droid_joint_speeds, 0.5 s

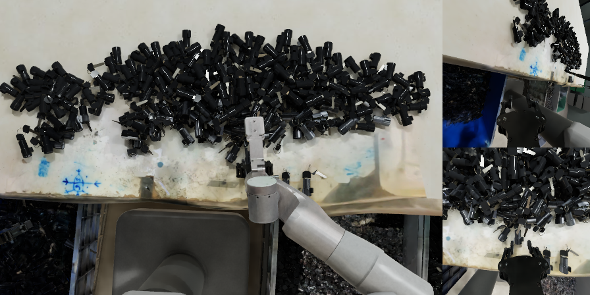R joints 46 61 -70 -121 124 33 -67, 365 -219 38, 34 3 -94, 9 -100 0, 39. L joints -43 120 96 -123 -114 22 -19, 201 347 56, 38 -49 -78, 20 -78 59, 42. Camera 299 -151 1292, 8 1 -100, 2 -100 -1

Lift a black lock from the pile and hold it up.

[0.08, -0.03, -0.15, 0.08, -0.06, -0.05, 0.09, 0.43, 0.00, 0.00, 0.00, 0.00, 0.00, 0.00, 0.00, 0.39]
